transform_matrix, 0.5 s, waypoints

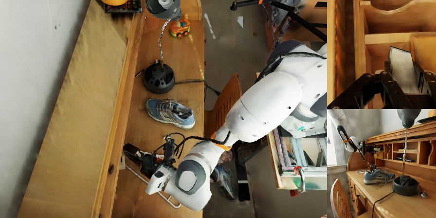R 748 212 263, 84 -54 -5, -1 7 -100, 32. Camera 574 453 1052, 3 -44 -90, -100 -3 -2
matrix: -0.539 -0.014 0.842 0.748 -0.841 0.067 -0.537 0.212 -0.049 -0.998 -0.047 0.263; gripper: 0.032

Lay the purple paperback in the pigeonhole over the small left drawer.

matrix: -0.538 -0.011 0.843 0.747 -0.842 0.066 -0.536 0.212 -0.049 -0.998 -0.045 0.263; gripper: 0.056
